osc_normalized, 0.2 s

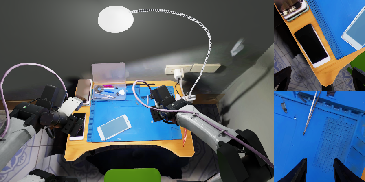R 325 -127 68, 36 12 -93, 35 -94 1, 37. L 238 241 140, 23 -11 -97, -42 -91 0, 89. Camera 19 -34 834, 47 2 -88, 3 -100 0

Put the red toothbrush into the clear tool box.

[-0.159, -0.263, -0.043, 0.001, 0.043, -0.176, 0.15, 0.000, 0.000, 0.000, 0.000, 0.000, 0.000, -1.00]
